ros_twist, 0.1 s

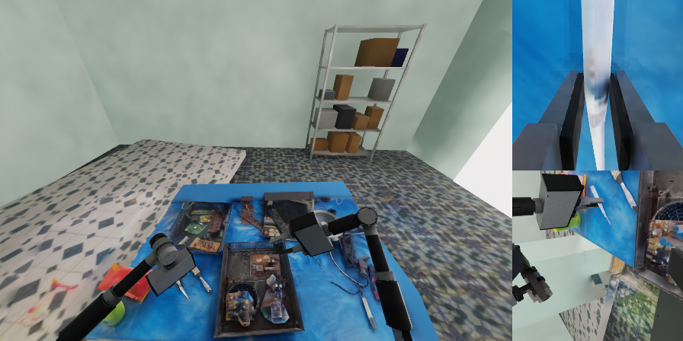R 506 -73 279, 0 85 -53, 0 -53 -85, 70. L 481 313 39, 0 -1 -100, 72 -69 0, 11. Base. Camera 138 1 820, 85 1 -53, 2 -100 0

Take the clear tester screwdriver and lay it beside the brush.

right_twist: {linear: {x: 0.000, y: 0.000, z: 0.000}, angular: {x: 0.00, y: 0.00, z: 0.00}}
right_gripper: {position: 0.070}
left_twist: {linear: {x: 0.012, y: 0.001, z: -0.012}, angular: {x: -0.02, y: -0.02, z: -0.03}}
left_gripper: {position: 0.000}
cmd_vel: {linear: {x: 0.000, y: 0.000}, angular: {z: 0.00}}
